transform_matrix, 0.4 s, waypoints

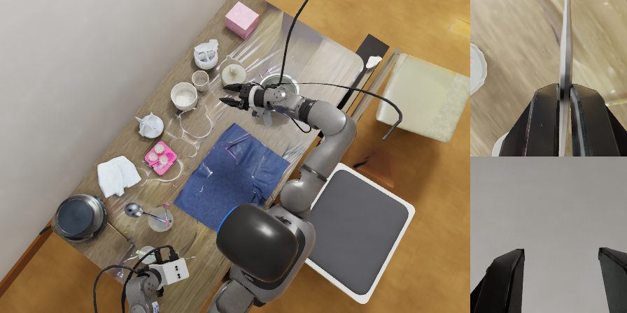R 324 -291 229, 88 25 -41, -27 96 1, 32. L 185 173 129, -5 -40 -91, -77 60 -23, 4. Camera 56 49 1202, 14 -20 -97, -82 -57 0
right matrix: -0.401 -0.267 0.876 0.324 -0.102 0.964 0.247 -0.291 -0.910 0.010 -0.414 0.229; gripper: 0.032
left matrix: -0.641 -0.766 -0.048 0.185 -0.689 0.602 -0.405 0.173 0.339 -0.227 -0.913 0.129; gripper: 0.004

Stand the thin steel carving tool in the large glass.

right matrix: -0.402 -0.267 0.876 0.324 -0.102 0.964 0.247 -0.291 -0.910 0.010 -0.414 0.229
left matrix: -0.319 -0.945 0.070 0.236 -0.679 0.176 -0.713 0.134 0.661 -0.275 -0.698 0.182; gripper: 0.000
